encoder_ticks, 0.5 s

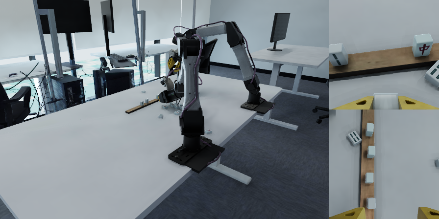R joints 10 118 107 -58 -35 -81, 450 -141 166, 20 62 -76, 96 3 28, 38. L joints -48 114 49 29 -39 -21, 379 42 42, 89 -6 -45, -9 -100 -4, 15. Camera -396 932 476, 60 -70 -39, -76 -65 0
2156,3389,3264,1392,1649,1125,38,1502,3345,2609,2382,1610,1807,15

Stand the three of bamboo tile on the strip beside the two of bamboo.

2156,3389,3264,1392,1649,1125,39,1518,3380,2643,2438,1587,1807,9
